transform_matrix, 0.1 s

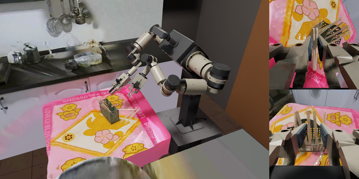R 577 -42 213, 82 21 -53, 24 -97 -1, 27. L 469 95 248, 55 -4 -83, 63 -64 45, 10. Camera 851 1239 1125, -29 -77 -56, -94 35 0
right matrix: 0.517 0.238 0.822 0.577 0.118 -0.971 0.208 -0.042 0.848 -0.010 -0.530 0.213; gripper: 0.027
left matrix: 0.549 0.626 0.553 0.469 0.767 -0.640 -0.037 0.095 0.331 0.445 -0.832 0.248; gripper: 0.010

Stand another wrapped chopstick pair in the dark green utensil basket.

right matrix: 0.622 0.203 0.756 0.557 0.125 -0.979 0.160 -0.090 0.773 -0.006 -0.635 0.212; gripper: 0.036
left matrix: 0.668 0.427 0.610 0.512 0.553 -0.833 -0.022 0.084 0.499 0.352 -0.792 0.277; gripper: 0.006
